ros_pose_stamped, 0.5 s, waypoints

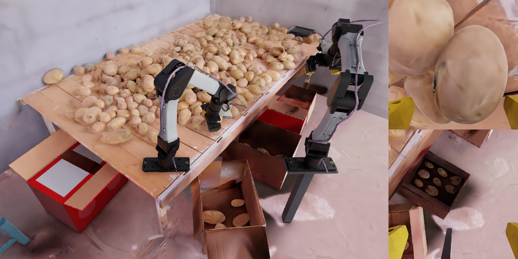R 269 -360 750, 44 -2 -90, -1 -100 2, 94. L 231 119 505, 34 15 -93, -89 -25 -37, 82. Camera -747 198 1325, 75 -1 -66, -1 -100 0
right_pose: {position: {x: 0.2690, y: -0.3598, z: 0.7501}, orientation: {x: 0.974, y: -0.002, z: 0.228, w: 0.010}}
right_gripper: {position: 0.0944}
left_pose: {position: {x: 0.2312, y: 0.1195, z: 0.5053}, orientation: {x: -0.787, y: 0.587, z: -0.092, w: 0.167}}
left_gripper: {position: 0.0816}

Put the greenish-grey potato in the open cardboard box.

right_pose: {position: {x: 0.2689, y: -0.3598, z: 0.7500}, orientation: {x: 0.974, y: -0.002, z: 0.228, w: 0.010}}
left_pose: {position: {x: 0.2312, y: 0.1215, z: 0.4773}, orientation: {x: -0.785, y: 0.594, z: -0.077, w: 0.158}}
left_gripper: {position: 0.0820}
